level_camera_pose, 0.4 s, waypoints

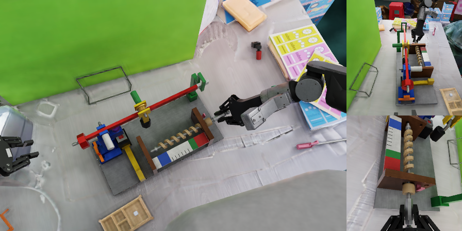R 136 858 303, -76 65 -7, -42 -41 81, 14. L -326 695 166, 70 61 37, 47 0 -88, 25. Camera 928, 0 94 34, 100 0 0
R534714326424565493458459581014 L419674292570561537547500412025

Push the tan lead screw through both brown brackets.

R533715325424564493458459581000 L419674292570560537547500412026
